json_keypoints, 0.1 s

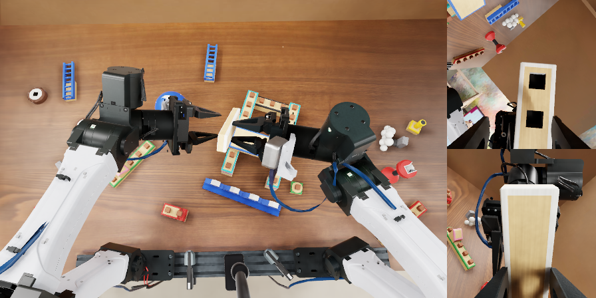R 248 1 300, 21 98 -7, 71 -10 69, 31. L 278 41 259, 12 -94 -33, 77 -12 63, 43. Camera 61 29 780, 30 -1 -95, -2 -100 0
{"right": {"points": [222.4, -116.1, 309.0, 229.4, 3.5, 282.8, 265.7, -1.6, 318.0]}, "left": {"points": [263.5, 153.2, 297.9, 301.9, 36.9, 278.4, 253.5, 44.6, 238.8]}}

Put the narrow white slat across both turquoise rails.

{"right": {"points": [223.0, -118.2, 309.4, 242.1, -0.3, 294.0, 256.3, -2.5, 308.0]}, "left": {"points": [260.3, 164.2, 317.8, 299.2, 47.2, 303.7, 253.3, 54.5, 260.2]}}
